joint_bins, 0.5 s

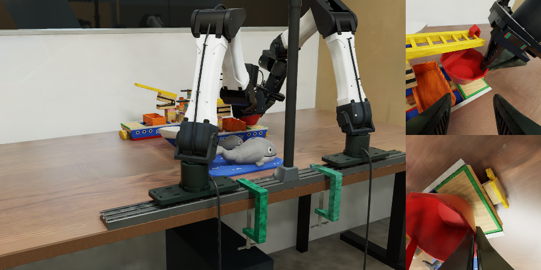R joints -3 110 80 -48 -19 33, 403 -217 93, 21 30 -93, -51 -78 -37, 4. L joints -53 111 50 41 -10 -17, 342 -130 128, 72 -61 -33, -58 -79 21, 45. Camera -784 651 379, 86 -46 -24, -47 -88 0

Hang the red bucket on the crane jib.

128 128 128 128 128 128 0 128 128 128 128 128 128 120
